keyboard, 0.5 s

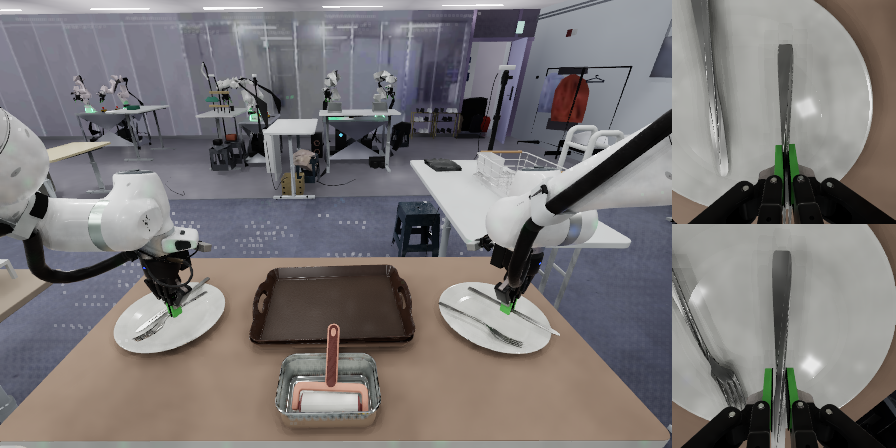R 418 519 599, 0 100 0, 83 0 55, 14. L -396 515 590, -1 100 0, 91 0 -42, 6. Camera 573, 0 44 90, 100 1 0

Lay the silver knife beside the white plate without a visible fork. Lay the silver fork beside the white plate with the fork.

R> d19 f1 w2 i1 e5 x14 L> a28 w5 q4 x6
